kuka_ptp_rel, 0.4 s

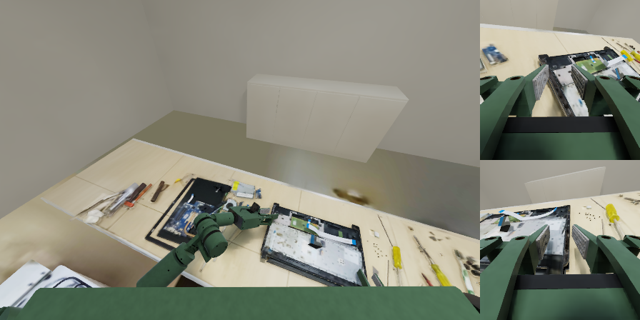R joints 69 -41 3 110 -83 -95 -48, 260 -427 51, 91 -17 -38, -24 -96 -15, 40. L joints -90 -111 144 -91 3 52 -9, 495 -130 63, 40 -73 -55, -73 -62 29, 40. Torso joints 265. Base. Camera 111 2 724, 75 1 -66, 0 -100 -1

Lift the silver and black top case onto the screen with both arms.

R: PTP_REL {A1 1.66, A2 -3.10, A3 0.01, A4 -2.54, A5 0.99, A6 0.65, A7 -0.67}
R: GRIP(41.8)
L: PTP_REL {A1 1.26, A2 -1.03, A3 -0.04, A4 3.74, A5 0.91, A6 -3.73, A7 0.02}
L: GRIP(41.4)
